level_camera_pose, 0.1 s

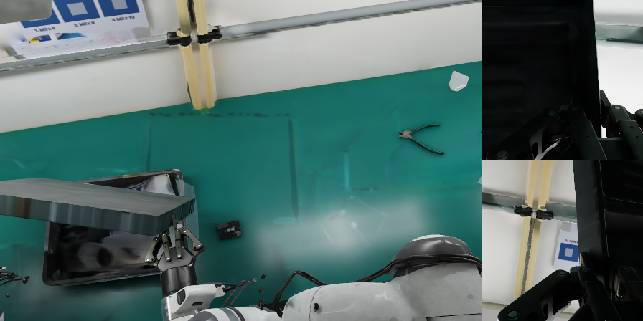R -158 917 281, -21 8 97, -96 18 -22, 19. L -612 913 342, 13 -7 99, -99 1 13, 21. Camera 1260, 0 90 43, 100 0 0
R460729320479508597404518478019 L347728336513493599401501513021

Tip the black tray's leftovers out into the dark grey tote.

R460735317479504598405523479000 L347729332512483598401502513000
